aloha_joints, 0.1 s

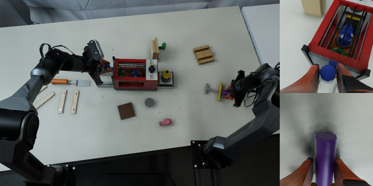R joints -40 110 -53 12 44 65, 240 -463 22, 5 13 -99, -91 41 1, 22. L joints -6 111 -72 -58 49 99, 384 59 139, 17 -69 -70, -97 -24 0, 19. Camera 6 -2 869, 32 -7 -94, -14 -99 2
[-0.105, 1.937, -1.261, -1.017, 0.858, 1.736, 0.19, -0.695, 1.916, -0.927, 0.213, 0.768, 1.132, 0.22]

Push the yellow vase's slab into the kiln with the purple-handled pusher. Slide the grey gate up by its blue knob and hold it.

[-0.102, 1.877, -1.327, -0.934, 0.931, 1.607, 0.06, -0.595, 1.843, -0.969, 0.199, 0.863, 1.196, 0.10]
